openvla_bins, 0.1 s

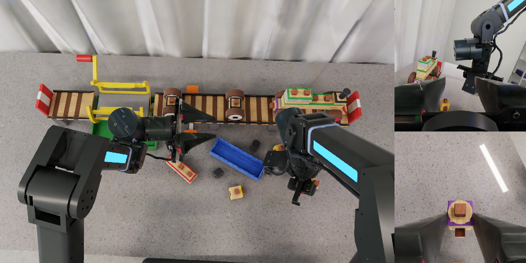R 283 129 730, 38 52 76, -44 83 -35, 31. L 30 -10 655, 100 -2 -6, -1 82 -57, 46. Camera 845, -1 -33 -94

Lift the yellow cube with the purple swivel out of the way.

138 130 132 125 140 124 0 128 128 128 128 128 128 143
